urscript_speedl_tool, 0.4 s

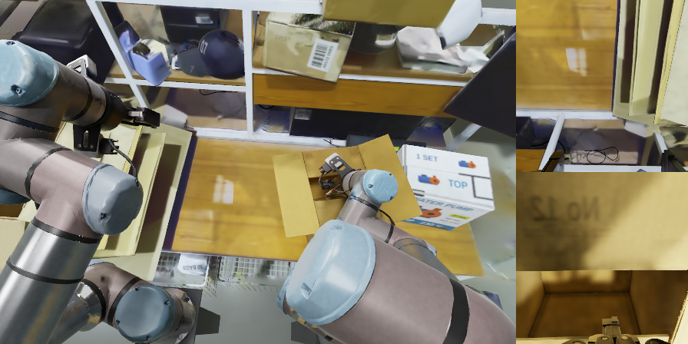R 261 853 437, -9 87 48, -99 -3 -13, 0. L -270 506 408, 5 88 48, -100 2 8, 87. Camera 1090, 1 87 49, 100 -1 0

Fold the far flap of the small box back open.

speedl(in_tool([-0.007, -0.015, 0.111, 0.01, -0.06, -0.01]), a=5) # right
rq_move(255) # right
speedl(in_tool([0.000, 0.000, 0.000, 0.00, 0.00, 0.00]), a=5) # left
rq_move(1) # left
